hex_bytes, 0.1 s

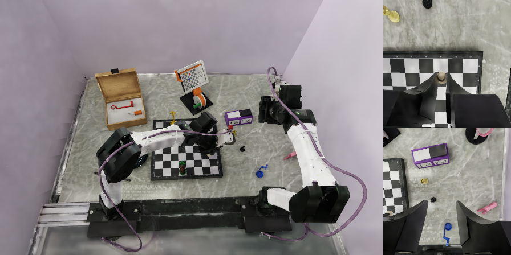R 323 728 498, 0 72 69, 100 1 -1, 52. L 113 861 405, 66 75 4, 5 2 -100, 13. Camera 953, 2 86 52, 100 -2 0

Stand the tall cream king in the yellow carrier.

8008008008008008006427BD7B07C48B07FB77EFFF
